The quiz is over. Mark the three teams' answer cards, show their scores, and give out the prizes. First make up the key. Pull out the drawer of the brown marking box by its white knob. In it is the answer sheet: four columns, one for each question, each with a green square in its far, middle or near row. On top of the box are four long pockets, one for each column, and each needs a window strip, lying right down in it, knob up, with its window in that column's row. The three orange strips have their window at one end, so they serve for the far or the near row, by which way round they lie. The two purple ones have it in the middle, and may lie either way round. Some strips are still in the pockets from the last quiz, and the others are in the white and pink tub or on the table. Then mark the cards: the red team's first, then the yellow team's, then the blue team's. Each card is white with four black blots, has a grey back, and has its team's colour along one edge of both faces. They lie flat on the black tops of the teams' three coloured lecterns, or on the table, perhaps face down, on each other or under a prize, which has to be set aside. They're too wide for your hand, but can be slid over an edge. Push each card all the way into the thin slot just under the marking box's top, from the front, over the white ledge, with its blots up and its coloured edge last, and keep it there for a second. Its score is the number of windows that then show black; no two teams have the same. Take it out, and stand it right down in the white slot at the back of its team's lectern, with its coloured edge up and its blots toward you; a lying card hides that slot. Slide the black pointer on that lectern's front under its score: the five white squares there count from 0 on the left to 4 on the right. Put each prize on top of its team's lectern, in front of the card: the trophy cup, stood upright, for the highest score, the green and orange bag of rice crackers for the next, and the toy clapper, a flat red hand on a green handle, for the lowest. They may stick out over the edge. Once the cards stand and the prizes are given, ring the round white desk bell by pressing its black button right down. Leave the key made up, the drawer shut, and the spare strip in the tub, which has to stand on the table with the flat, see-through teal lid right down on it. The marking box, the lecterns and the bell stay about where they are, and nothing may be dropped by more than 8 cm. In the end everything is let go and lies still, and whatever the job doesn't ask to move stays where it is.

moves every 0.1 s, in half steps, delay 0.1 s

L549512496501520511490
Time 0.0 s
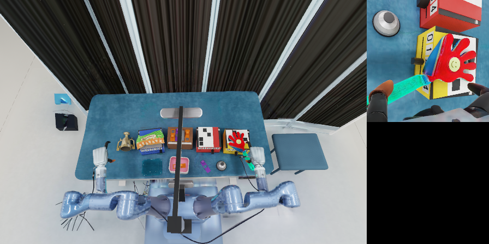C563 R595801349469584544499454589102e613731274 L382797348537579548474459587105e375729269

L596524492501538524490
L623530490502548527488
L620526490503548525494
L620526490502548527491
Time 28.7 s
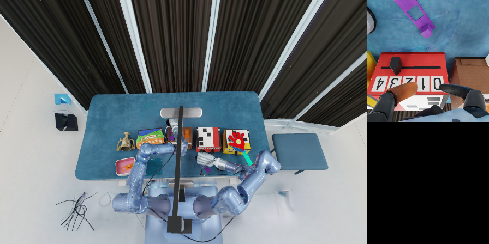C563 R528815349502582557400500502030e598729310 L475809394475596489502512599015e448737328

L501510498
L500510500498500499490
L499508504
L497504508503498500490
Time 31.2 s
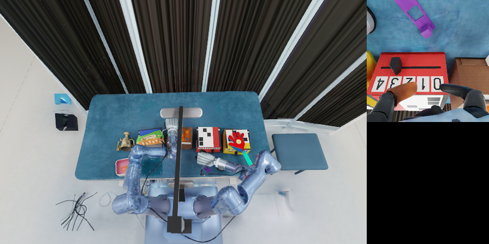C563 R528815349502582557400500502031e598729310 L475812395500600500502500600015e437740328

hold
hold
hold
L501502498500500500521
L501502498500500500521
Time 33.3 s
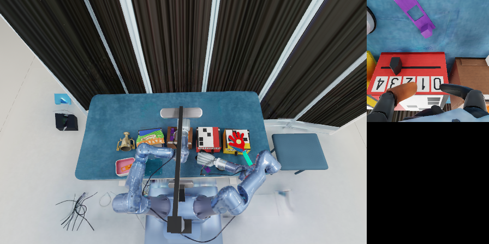C563 R528815349502582557400500502031e598729310 L501802388526597499503501600024e445737328

L496496505
L496496505
L496496505
L496496505
L496496505
L496496505
L498498503
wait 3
L498514503
L498530503
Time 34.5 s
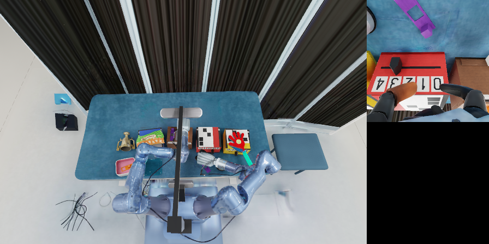C563 R528815349502582557400500502031e598729310 L501802389526597500502499600024e446738328

L500542500
L501542498500502500500
L500540500
L498540499
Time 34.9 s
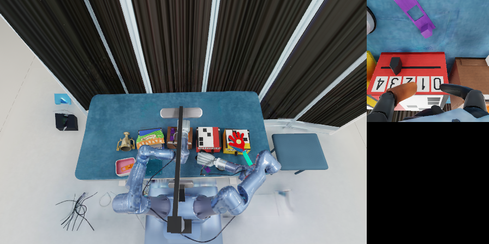C563 R528815349502582557400500502031e598729310 L501809389526597500503499600024e446742327

L500526500498502499473
L500512497497502500473
L498502499500500500490
L500502500500500500490
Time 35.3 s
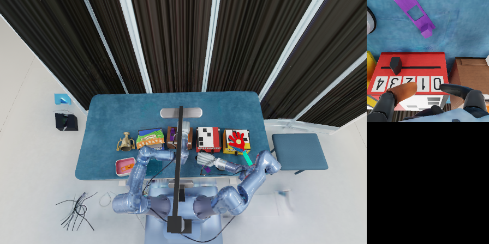C563 R528815349502582557400500502031e598729310 L501812389526597499504500600015e446743327

L499502502500500500490
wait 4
L498474499
L498448499
L479436501497500508490
L460440502492500517490
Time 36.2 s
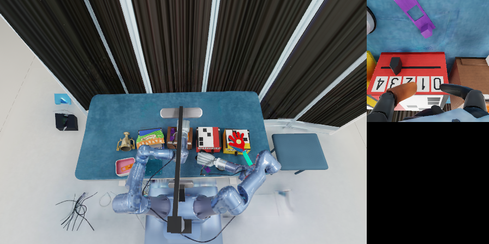C563 R528815349502582557400500502031e598729310 L498804388521598496505503600015e444738328

L428472504488500528490
L407502505485502539490
L435532502489500524490
L475544503497498508490
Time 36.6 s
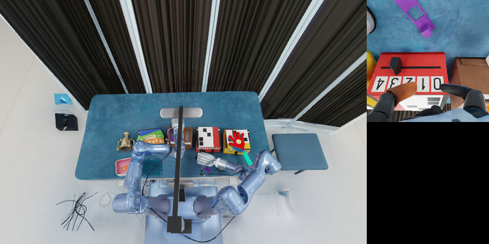C563 R528815349502582557400500502031e598729310 L484805389502599489504511599015e441733329

L497534498
L501512498
hold
hold
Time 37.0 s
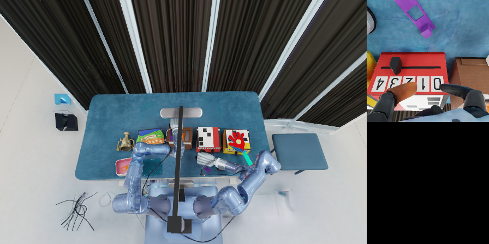C563 R528815349502582557400500502031e598729310 L484808389501599488504512599015e441735329

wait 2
L503504500
L500508500498500499490
L501510498
L498512499498498499490
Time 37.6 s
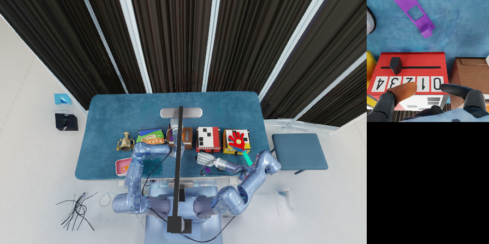C563 R528815349502582557400500502031e598729310 L484809389502599488504512599015e442735329

L499510502
L499504507
L498502509503500500490
L501502508
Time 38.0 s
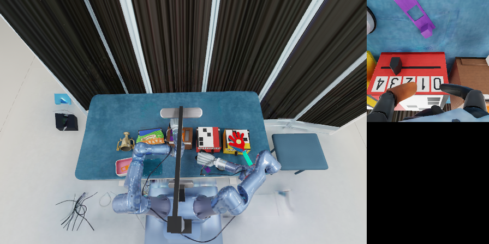C563 R528815349502582557400500502031e598729310 L484810391502599489503511599015e442736329

L500504503508500499490
L498506499513500500490
L496510492514500501490
L498508493514500501490
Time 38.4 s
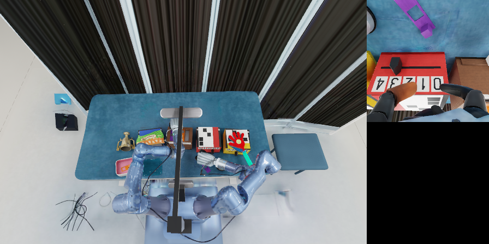C563 R528815349502582557400500502031e598729310 L484810391504600497503503600015e442738328

L502506494507502501490
L508506493502502497490
L508504493499500494490
L507504495498500496490
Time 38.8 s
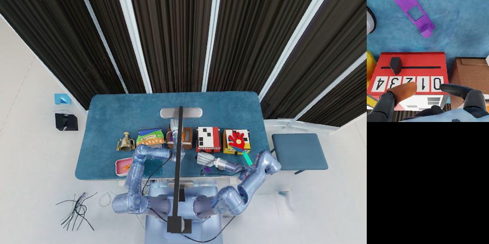C563 R528815349502582557400500502031e598729310 L485811391505600501504499600015e441740328

L502506497497500485490
L498508496497500475490
L494510495497500472490
L494510495497502472490
